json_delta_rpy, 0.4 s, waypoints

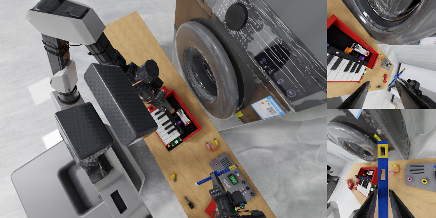R 286 -310 507, 37 66 -65, 26 -75 -61, 17. L 273 4 558, 28 -76 -58, 36 -48 80, 43. Camera 186 -105 1167, 13 19 -97, 83 -56 0

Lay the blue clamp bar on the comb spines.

{"right": {"position": {"x": 0.6, "y": 132.1, "z": 55.4}, "rotation": {"roll": 13.0, "pitch": -19.0, "yaw": 13.8}, "grip": 0.02}, "left": {"position": {"x": -3.7, "y": 9.7, "z": 51.9}, "rotation": {"roll": -24.3, "pitch": 10.0, "yaw": 3.1}, "grip": 0.50}}
